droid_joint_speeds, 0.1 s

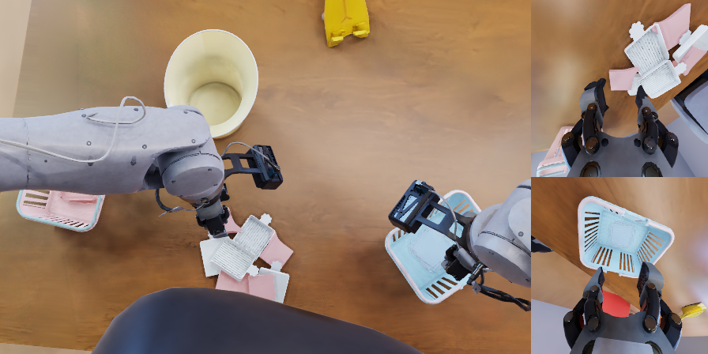R joints 6 -34 -25 -109 -18 -12 66, 344 -244 126, 0 0 -100, 94 -34 0, 61. L joints 23 -53 9 -93 11 2 -61, 286 126 37, -20 -16 -97, -77 -58 25, 49. Camera 195 12 1055, 17 6 -98, 30 -95 0

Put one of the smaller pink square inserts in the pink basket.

[0.00, 0.00, 0.00, 0.00, 0.00, 0.00, 0.00, 0.49, 0.06, -0.07, 0.02, 0.11, 0.04, -0.03, 0.07, 0.59]
